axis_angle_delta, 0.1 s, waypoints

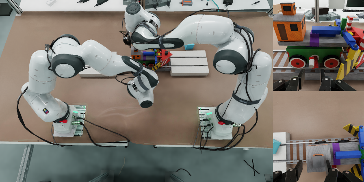R 419 53 259, 14 2 -99, -4 -100 -3, 51. L 307 -18 121, 87 1 -49, 1 -100 1, 35. Camera -248 14 1157, 36 2 -93, 1 -100 -2

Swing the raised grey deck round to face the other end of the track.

right position: -0.3 -1.6 2.2; rotation: 0.06 0.13 -0.99 16.4; gripper: 5.1
left position: -1.5 2.9 3.3; rotation: 0.65 0.49 -0.58 6.2; gripper: 3.4
